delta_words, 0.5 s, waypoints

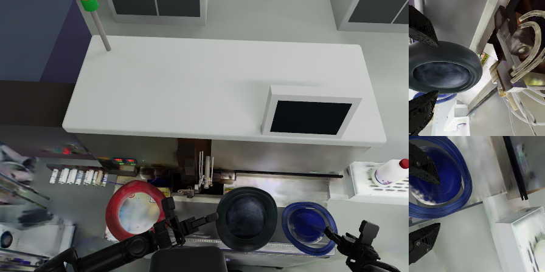R 544 1223 202, 8 82 57, 94 13 -32, 72. L 31 1180 250, 73 56 39, 59 -81 6, 80. Camera 1342, 0 88 47, 100 1 0

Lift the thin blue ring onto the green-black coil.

R right 13 down 6 near 2 cw 1 open 1 L right 11 down 2 away 2 tipaway 0 close 1
